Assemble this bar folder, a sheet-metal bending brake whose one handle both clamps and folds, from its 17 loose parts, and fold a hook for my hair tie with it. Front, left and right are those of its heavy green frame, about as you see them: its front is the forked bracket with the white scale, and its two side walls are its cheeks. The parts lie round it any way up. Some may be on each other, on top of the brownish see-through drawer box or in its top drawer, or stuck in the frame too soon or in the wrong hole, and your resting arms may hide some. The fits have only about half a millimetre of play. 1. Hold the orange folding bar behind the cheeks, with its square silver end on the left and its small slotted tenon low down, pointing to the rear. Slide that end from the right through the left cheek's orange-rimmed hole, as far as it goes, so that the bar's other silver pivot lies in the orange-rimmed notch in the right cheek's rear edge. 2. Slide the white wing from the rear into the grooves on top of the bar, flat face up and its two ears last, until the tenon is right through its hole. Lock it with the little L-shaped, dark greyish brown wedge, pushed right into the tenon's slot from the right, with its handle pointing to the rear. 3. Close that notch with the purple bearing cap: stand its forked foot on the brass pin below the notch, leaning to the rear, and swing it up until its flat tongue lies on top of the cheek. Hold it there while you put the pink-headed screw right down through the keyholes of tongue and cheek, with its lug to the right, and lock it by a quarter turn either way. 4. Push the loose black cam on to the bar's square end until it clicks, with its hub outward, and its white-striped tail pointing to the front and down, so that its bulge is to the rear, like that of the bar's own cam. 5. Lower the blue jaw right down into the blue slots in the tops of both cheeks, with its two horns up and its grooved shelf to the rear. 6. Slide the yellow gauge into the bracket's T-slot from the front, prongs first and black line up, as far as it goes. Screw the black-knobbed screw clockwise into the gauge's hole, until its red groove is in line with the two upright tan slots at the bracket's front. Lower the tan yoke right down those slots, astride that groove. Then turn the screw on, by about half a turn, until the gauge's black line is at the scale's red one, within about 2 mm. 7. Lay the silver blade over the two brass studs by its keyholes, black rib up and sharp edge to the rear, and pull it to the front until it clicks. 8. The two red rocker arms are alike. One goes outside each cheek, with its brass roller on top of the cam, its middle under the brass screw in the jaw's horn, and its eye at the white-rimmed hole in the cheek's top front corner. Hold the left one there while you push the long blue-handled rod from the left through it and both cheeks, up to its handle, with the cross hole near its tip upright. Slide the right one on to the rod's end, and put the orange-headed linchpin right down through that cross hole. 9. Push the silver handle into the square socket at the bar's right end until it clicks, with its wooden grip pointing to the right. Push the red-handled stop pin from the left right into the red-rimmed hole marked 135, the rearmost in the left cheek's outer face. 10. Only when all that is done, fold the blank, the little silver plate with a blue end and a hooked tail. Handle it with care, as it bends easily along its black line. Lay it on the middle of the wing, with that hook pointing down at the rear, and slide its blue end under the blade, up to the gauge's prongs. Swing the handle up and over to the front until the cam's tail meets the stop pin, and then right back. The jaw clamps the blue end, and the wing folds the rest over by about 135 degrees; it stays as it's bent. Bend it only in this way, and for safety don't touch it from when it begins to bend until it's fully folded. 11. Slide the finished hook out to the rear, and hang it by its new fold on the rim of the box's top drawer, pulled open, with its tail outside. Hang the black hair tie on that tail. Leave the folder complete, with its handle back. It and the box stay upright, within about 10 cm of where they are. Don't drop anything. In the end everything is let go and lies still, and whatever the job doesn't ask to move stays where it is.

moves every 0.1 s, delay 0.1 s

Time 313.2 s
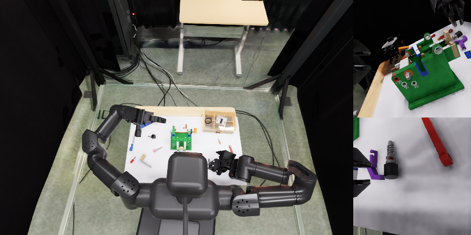C563 R556820324452587515481507402016e642726280 L485789391589545502459579546015e402741324

R499500497
R498499499
R498499500
hold
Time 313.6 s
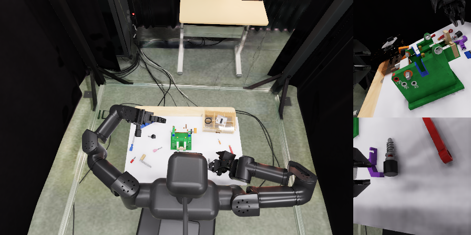C563 R556820323452587514482506402016e642726280 L485789391589545502459579546015e402741324

hold
hold
R493509502501500500512
R488519504501500500512
R489525500498499499509
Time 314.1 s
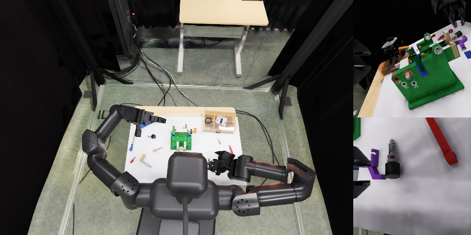C563 R554821325451586516481508402022e641725285 L485789391589545502459579546015e402741324

R490524499
R492519499
R493515498
R496510498
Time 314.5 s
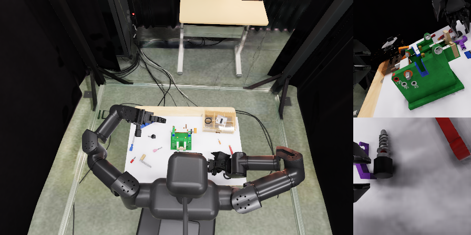C563 R550829326452586515481507402027e636724299 L485789391589545502459579546015e402741324

R497506499
R499503500
R499502500
R499501499500500500472
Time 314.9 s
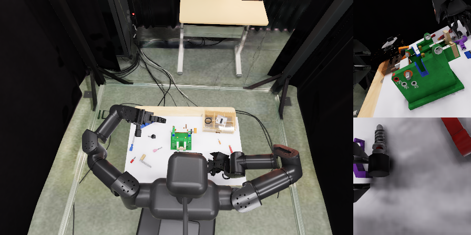C563 R549831326452587515481506402027e634724302 L485789391589545502459579546015e402741324

R499501499500500500472
R500500499500500500482
R500500499500500500491
R500500499500500500491
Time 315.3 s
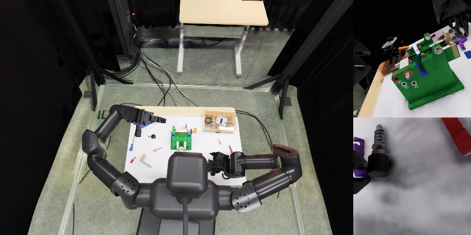C563 R549831326452587515481507402009e634724302 L485789391589545502459579546015e402741324

R500500499500500500491
R500495499
R500489499
R499486500
R499485500
R502471499
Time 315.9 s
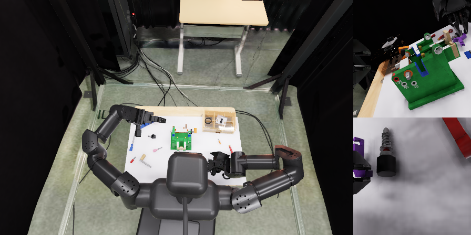C563 R549827325452587515481506402009e636723298 L485789391589545502459579546015e402741324

R504456499
R504447502
R504446504
R501466506503500501491
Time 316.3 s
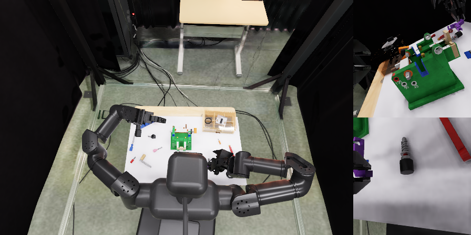C563 R552812323453587512482504402009e640721287 L485789391589545502459579546015e402741324

R498485507503500501491
R499498502
hold
R500499502e500501499
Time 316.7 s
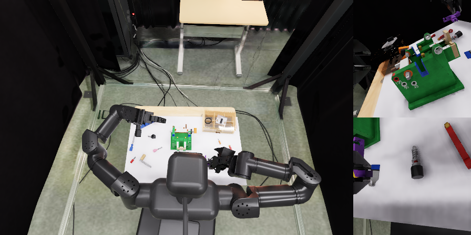C563 R551806324452587514481506402009e641722282 L485789391589545502459579546015e402741324

R499499508501502501491e500499502
R496498516502505503491e498496507
R494496524502507504491e497493513
R492493533503509505491e495491519
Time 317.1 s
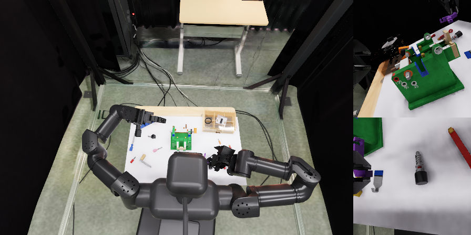C563 R550805329450585518477507403009e641721284 L485789391589545502459579546015e402741324

R488490542504511506491e493491524
R484486549504514507491e490492529
R479482556505516509491e488495532
R475478562505518511491e485498535
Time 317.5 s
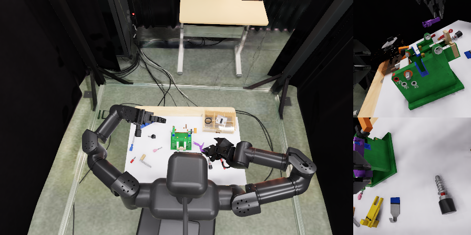C563 R544800347447578533458510410009e638718294 L485789391589545502459579546015e402741324

R472475566504521513491e483501536
R471472569503524514491e480505538
R471471569502527515491e477510538
R473472566499529517491e476514536
